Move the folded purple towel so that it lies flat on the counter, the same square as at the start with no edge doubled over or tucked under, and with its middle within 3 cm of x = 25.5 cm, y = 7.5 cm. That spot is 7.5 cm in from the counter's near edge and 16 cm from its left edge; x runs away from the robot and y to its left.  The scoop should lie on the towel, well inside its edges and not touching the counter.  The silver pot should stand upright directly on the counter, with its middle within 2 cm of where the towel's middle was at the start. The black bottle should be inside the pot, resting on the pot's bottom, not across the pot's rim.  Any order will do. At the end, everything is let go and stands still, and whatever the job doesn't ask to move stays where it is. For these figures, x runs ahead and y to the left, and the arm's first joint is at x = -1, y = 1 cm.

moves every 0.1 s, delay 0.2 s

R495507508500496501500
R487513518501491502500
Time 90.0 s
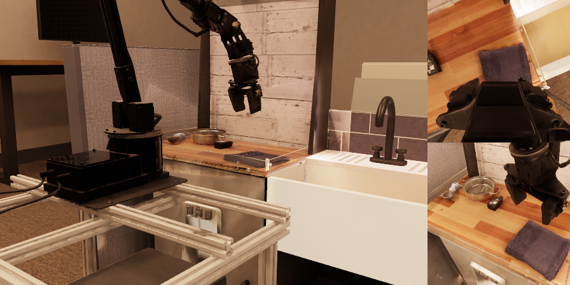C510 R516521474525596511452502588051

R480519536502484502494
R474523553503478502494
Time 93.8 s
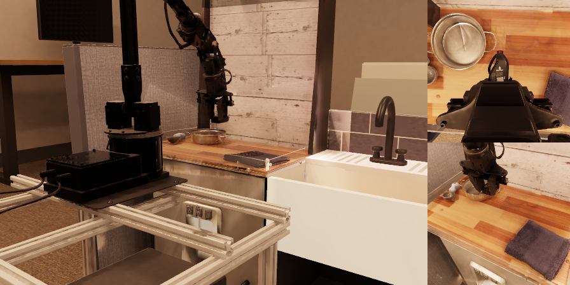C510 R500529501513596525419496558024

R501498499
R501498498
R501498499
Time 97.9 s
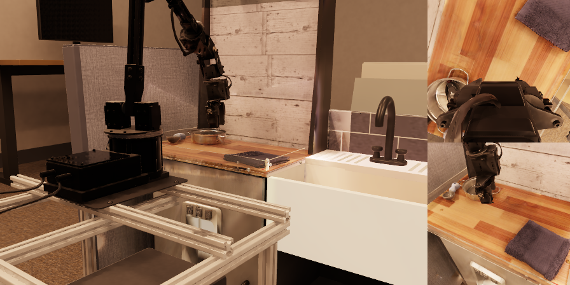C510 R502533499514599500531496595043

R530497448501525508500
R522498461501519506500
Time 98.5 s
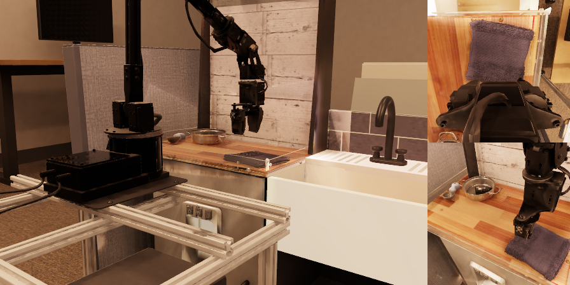C510 R515533475502600499563500577049

R501498499
R501498499
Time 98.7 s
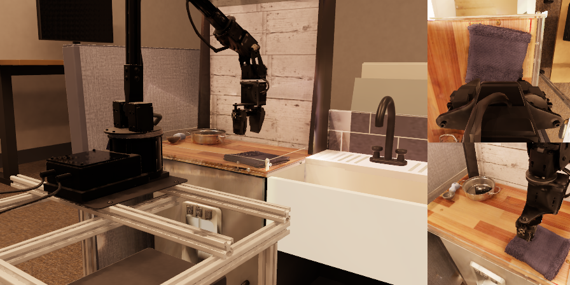C510 R516533475501600498564500577049

R501499499
R501499499
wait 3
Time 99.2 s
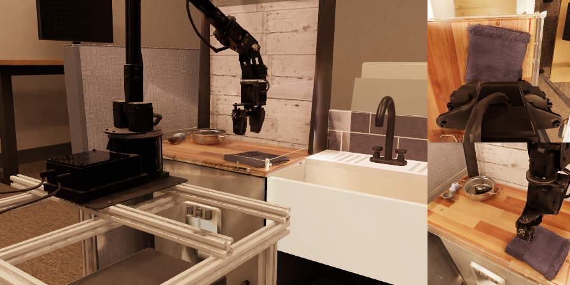C510 R516533474501600498564501576049

hold
R499508500500498501500
R498515501500496501500
R498523502500496500500
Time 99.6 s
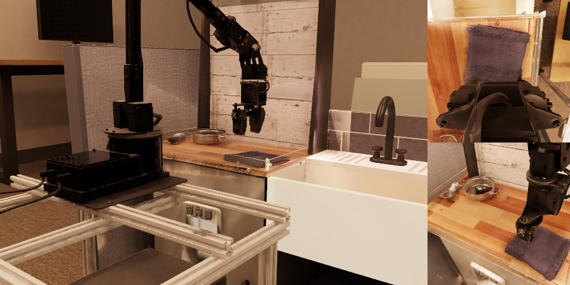C510 R516533474501600499564501577049

R497531501499496500500
R496526500
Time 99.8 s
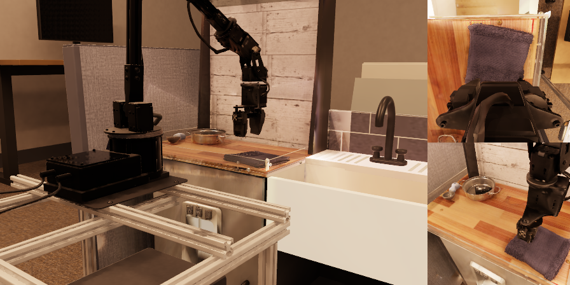C510 R516535475501600500563500578049

R497518500
R494507505501500500500
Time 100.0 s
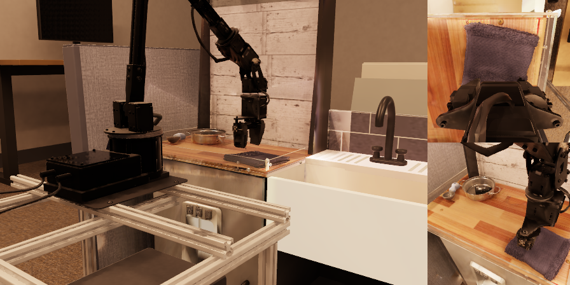C510 R516541475501600499562500578049

R490500510501500499500
R480498517
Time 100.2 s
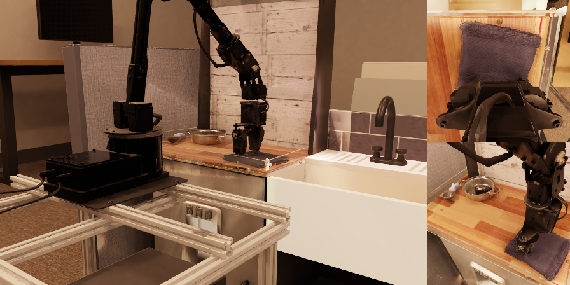C510 R516543474501600499562500579049

R470500525
R466499528501497498500
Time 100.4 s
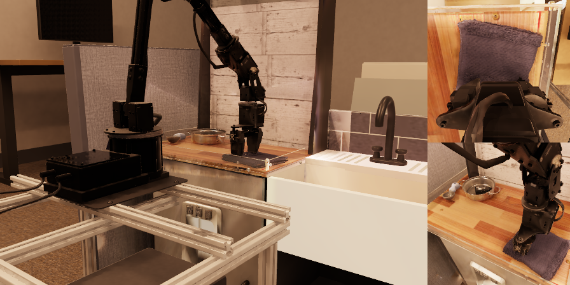C510 R513544475500600499564501577049

R466499528501497499500
R466500528500496500500
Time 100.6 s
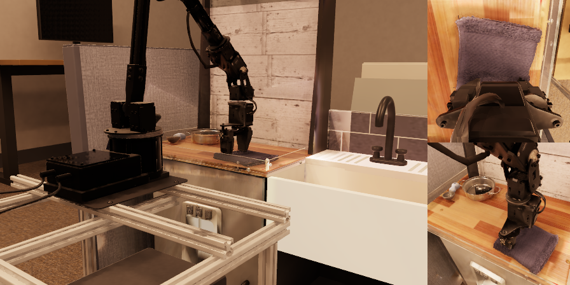C510 R508544480500600499564501576049

R468500530500497500500
R467501530
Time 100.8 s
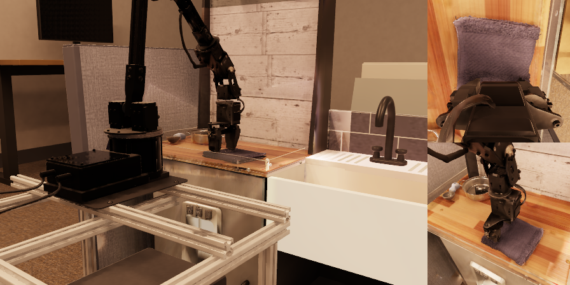C510 R502544485500600499564501577049

R465502528500497500500
R472501522500497500500
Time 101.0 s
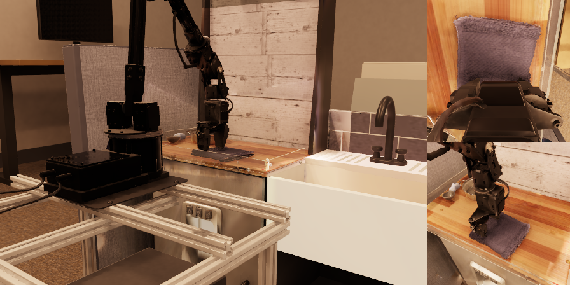C510 R496544490501600499564500577049

R479501516500497500500
R489500509
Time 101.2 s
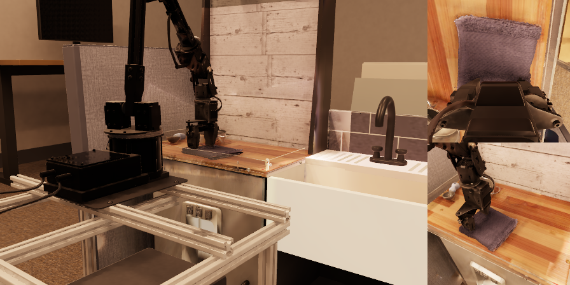C510 R490544495501600499564500577049

R495500505
R497500503
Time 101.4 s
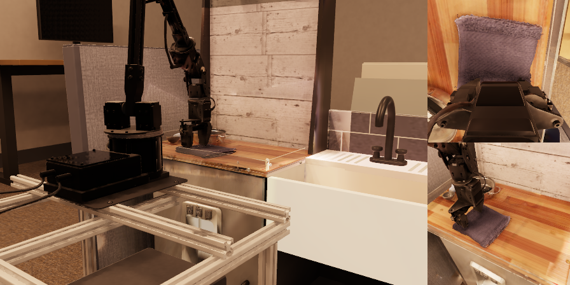C510 R487544498501600499563500578049

R498501502
R498501503
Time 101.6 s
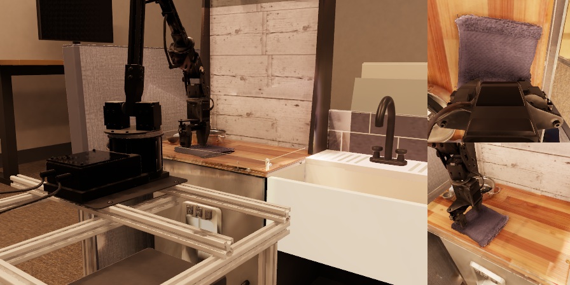C510 R487544498501600499563500578049

R498500502
R498500502
R499500502
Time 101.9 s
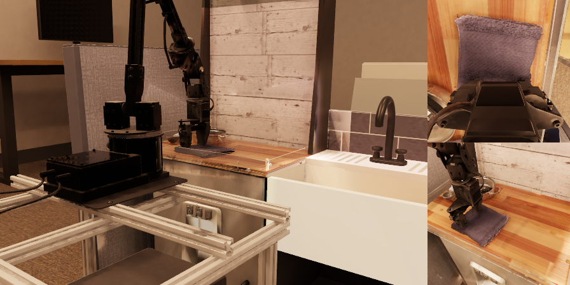C510 R486544498501600499563500578049

hold
hold
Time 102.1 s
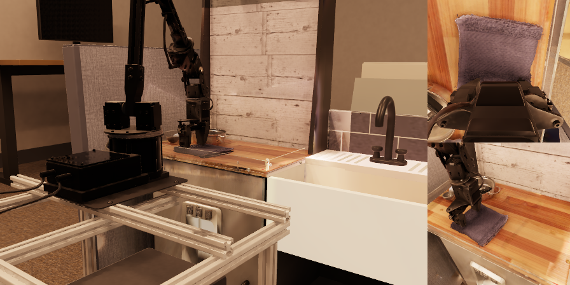C510 R486544498501600499562500578049

hold
hold
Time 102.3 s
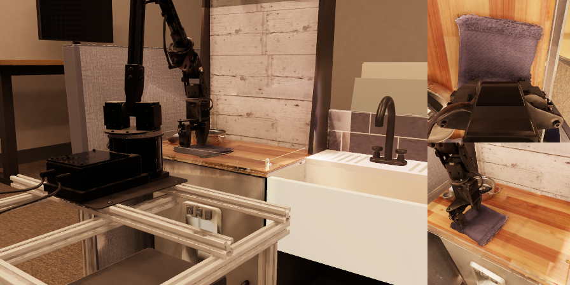C510 R486544498501600499562500578049

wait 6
R501489502501500499500
R502478504502499498500
R502475517507498495490
